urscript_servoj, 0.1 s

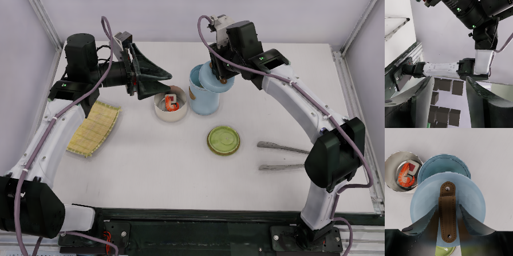R joints 30 105 100 -33 -1 -1, 438 -45 240, 68 41 -61, 52 -85 0, 21. L joints -8 77 70 -13 60 -70, 301 95 358, 35 -92 -17, 1 -18 98, 40. Camera -175 13 945, 50 2 -87, 2 -100 0
servoj([0.5308, 1.8404, 1.7537, -0.5765, -0.0168, -0.0097]) # right
rq_move(194) # right
servoj([-0.1478, 1.3418, 1.2281, -0.2322, 1.0509, -1.2282]) # left
rq_move(138) # left

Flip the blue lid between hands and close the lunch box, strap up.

servoj([0.5323, 1.8438, 1.7412, -0.5479, -0.0175, -0.0055]) # right
rq_move(255) # right
servoj([-0.1515, 1.3419, 1.2242, -0.2328, 1.0470, -1.2319]) # left
rq_move(137) # left
